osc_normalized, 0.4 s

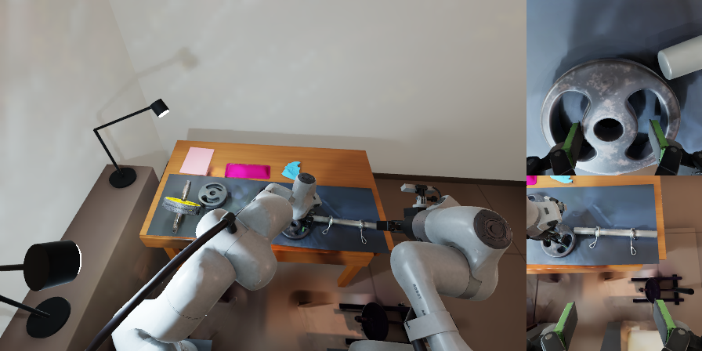R 353 -354 405, 51 2 -86, 2 -100 -2, 87. L 559 -104 18, -2 0 -100, -40 -92 1, 78. Camera -64 44 1097, 65 2 -76, 6 -100 3

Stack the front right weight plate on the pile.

[0.000, 0.000, 0.000, 0.000, 0.000, 0.000, -0.99, -0.001, -0.002, -0.012, 0.007, 0.005, -0.017, -0.46]
